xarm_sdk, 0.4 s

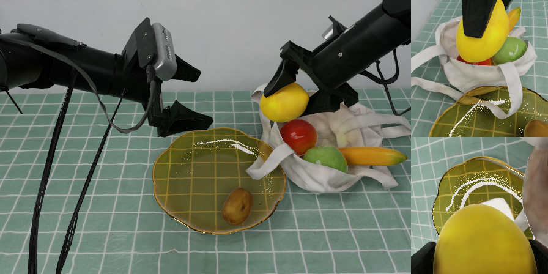R 436 -110 183, 19 56 -81, -12 -80 -58, 61. L 408 35 215, 18 -86 -47, -98 -16 -7, 100. Camera 1 20 546, 70 1 -72, -1 -100 -2
right.set_servo_cartesian([436.4, -109.9, 182.5, -144.1, -4.9, -12.2])
right.set_gripper_position(517)
left.set_servo_cartesian([407.7, 34.7, 214.9, -171.4, -61.6, -88.2])
left.set_gripper_position(850)

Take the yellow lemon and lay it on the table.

right.set_servo_cartesian([427.3, -74.8, 184.9, -137.2, -8.1, -9.2])
right.set_gripper_position(471)
left.set_servo_cartesian([407.7, 34.8, 214.6, -171.5, -61.6, -88.2])
